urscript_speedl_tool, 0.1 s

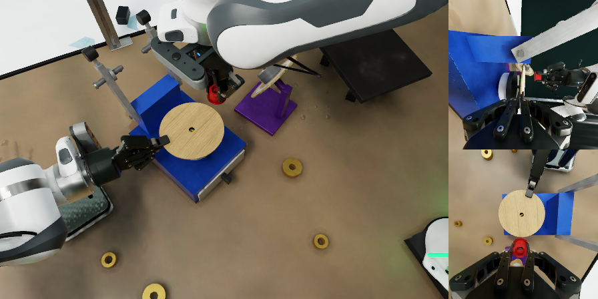R -19 563 409, 0 100 -1, -72 1 69, 33. L -139 630 320, 90 3 44, 2 -100 3, 5. Camera 788, 0 90 43, 100 0 0

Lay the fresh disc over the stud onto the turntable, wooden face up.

speedl(in_tool([0.000, 0.000, 0.000, 0.00, 0.00, 0.00]), a=5) # right
rq_move(255) # right
speedl(in_tool([0.001, -0.019, -0.002, 0.00, 0.00, 0.00]), a=5) # left
rq_move(254) # left
